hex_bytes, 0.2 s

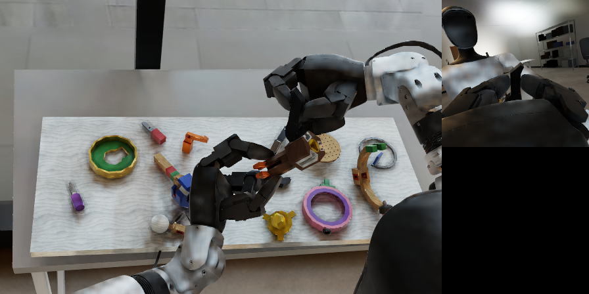R 159 490 454, -50 -24 -83, -87 21 45, 12, tips -18 90 121, -16 110 114, -53 60 56. L 147 577 432, 86 -50 14, -32 -30 90, 23, tips 2 67 127, 2 98 130, 42 40 58. Camera 780, 11 78 62, 99 -14 0

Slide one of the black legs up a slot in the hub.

800800800800800800A87800800800800800800800800800800800800800800800FFF800800800800800800800800800
